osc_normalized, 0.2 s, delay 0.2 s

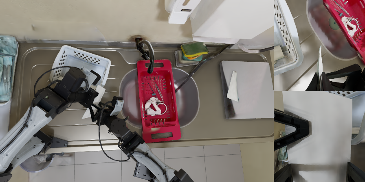R 223 101 140, 48 81 -35, 31 -52 -79, 64. L 263 117 175, 35 -51 -79, -30 -86 42, 3. Camera 134 49 979, 23 -12 -97, 27 -94 18

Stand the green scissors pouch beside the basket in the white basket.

[0.000, 0.000, 0.000, 0.000, 0.000, 0.000, -0.18, 0.002, 0.000, -0.002, 0.000, 0.000, 0.000, 1.00]
